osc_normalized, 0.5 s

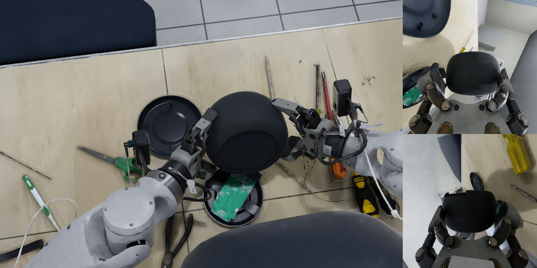R 415 -134 129, 56 70 -44, -46 -18 -87, 117. L 409 -4 127, 65 -62 -44, 47 -13 88, 117. Camera 176 47 856, 31 -4 -95, -14 -99 0

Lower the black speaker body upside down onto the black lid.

[-0.244, 0.072, -0.035, -0.044, 0.563, 0.068, -0.88, -0.278, 0.095, -0.035, -0.052, 0.567, 0.064, -0.88]
